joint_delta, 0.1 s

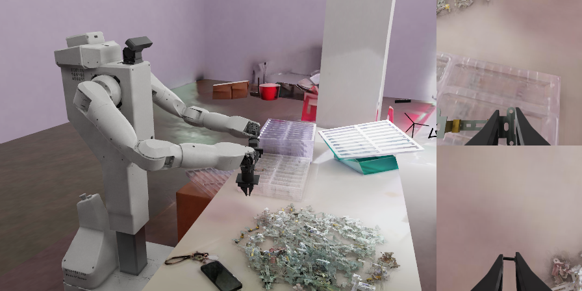R joints -64 -26 80 69 -2 -32 68, 670 -22 85, -2 24 -97, 100 10 0, 12. L joints 29 45 -33 -83 11 20 67, 631 219 121, 15 -70 -69, -98 -21 0, 15. Torso joints -305. Base. Camera 1059 -1595 912, -30 89 -34, 95 32 0

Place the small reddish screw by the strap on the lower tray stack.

R518504465504468492475497 L500500500500500500500485 B500500500
